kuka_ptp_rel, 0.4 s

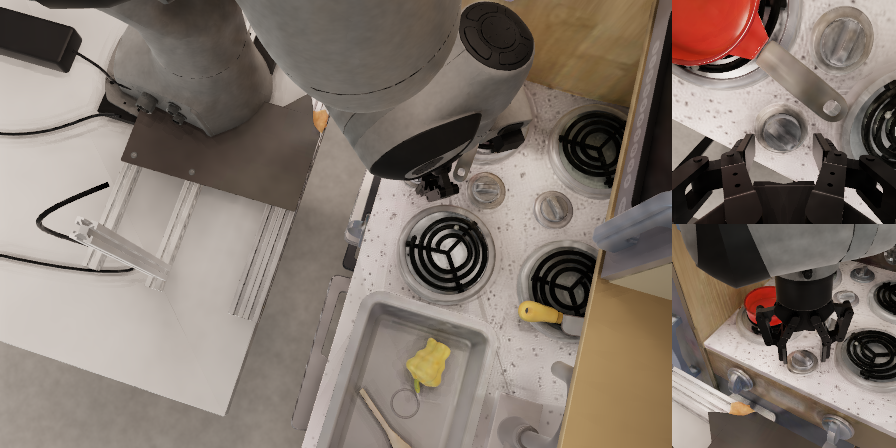R joints -63 17 43 -164 -71 163 -29, 288 -22 99, -6 -6 -100, 55 -83 2, 52. Camera 261 -302 909, -7 21 -98, 95 31 0

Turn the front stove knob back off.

PTP_REL {A1 0.12, A2 0.10, A3 0.02, A4 0.08, A5 -0.80, A6 -0.13, A7 0.60}
GRIP(51.7)
